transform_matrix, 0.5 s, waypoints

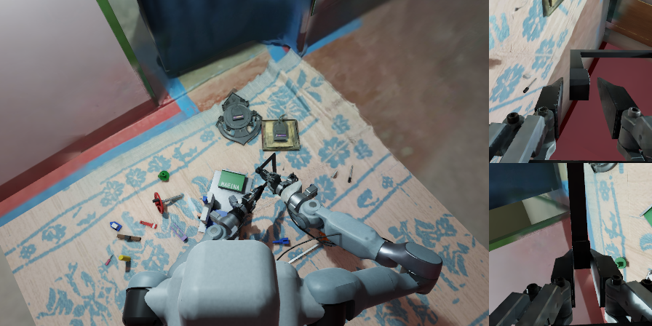R 465 -83 328, 68 61 -41, -46 -9 -88, 15. L 416 -90 224, 74 -61 -30, 45 12 88, 31. Camera 48 -24 1555, 35 0 -94, 0 -100 0
right matrix: 0.573 -0.460 0.678 0.465 -0.789 -0.088 0.608 -0.083 -0.220 -0.883 -0.414 0.328; gripper: 0.015
left matrix: 0.504 0.454 0.735 0.416 0.784 0.117 -0.610 -0.090 -0.363 0.883 -0.297 0.224; gripper: 0.031

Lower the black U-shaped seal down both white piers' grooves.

right matrix: 0.574 -0.460 0.678 0.466 -0.789 -0.089 0.608 -0.083 -0.219 -0.884 -0.414 0.328; gripper: 0.000
left matrix: 0.507 0.452 0.733 0.417 0.783 0.112 -0.611 -0.092 -0.359 0.885 -0.297 0.223; gripper: 0.000
